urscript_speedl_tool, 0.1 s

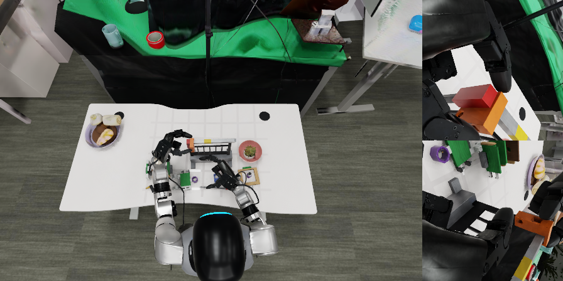R -48 916 274, -96 22 -17, -23 -29 93, 103, tips -12 26 125, -9 146 124, -44 50 62. L -105 854 386, 98 19 4, 0 19 -98, 47, tips -16 -58 127, -17 -116 126, -52 -47 58. Camera 1077, -2 91 42, 100 2 0

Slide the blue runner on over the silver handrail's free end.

speedl(in_tool([-0.048, -0.007, -0.001, 0.12, -0.37, 0.12]), a=5) # right
rq_move(13) # right
set_thumb([0.001, 0.012, 0.004]) # right
set_index([0.000, 0.000, 0.000]) # right
set_middle([0.000, 0.000, 0.000]) # right
speedl(in_tool([-0.001, 0.003, -0.043, 0.00, 0.00, 0.00]), a=5) # left
rq_move(120) # left
set_thumb([0.000, 0.000, 0.000]) # left
set_index([0.000, 0.000, 0.000]) # left
set_middle([0.000, 0.000, 0.000]) # left
